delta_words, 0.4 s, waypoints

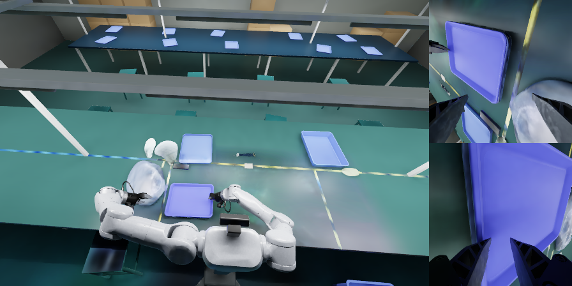R -12 1213 474, -64 75 15, -76 -65 1, 23. L -431 1109 432, 62 75 24, -75 66 -11, 82. Camera 1276, 1 77 64, 100 -1 0

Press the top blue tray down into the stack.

R left 4 down 13 tipaway 0 L right 0 tipaway 0 open 1
